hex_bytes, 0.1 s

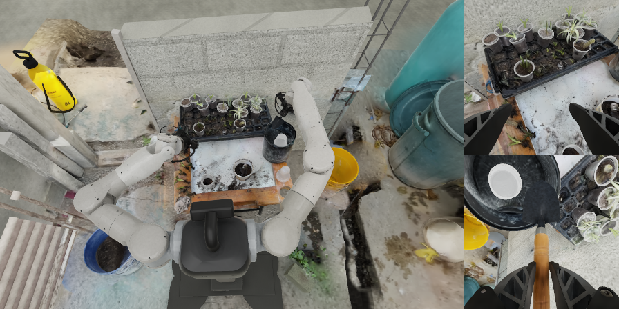R 268 975 811, 2 92 40, -80 -23 56, 17. L -215 1008 647, 23 74 63, 94 -1 -34, 69. Camera 1328, -1 87 49, 100 1 0

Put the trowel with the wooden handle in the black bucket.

82B7F3848800800800FAD80080080080080080025E
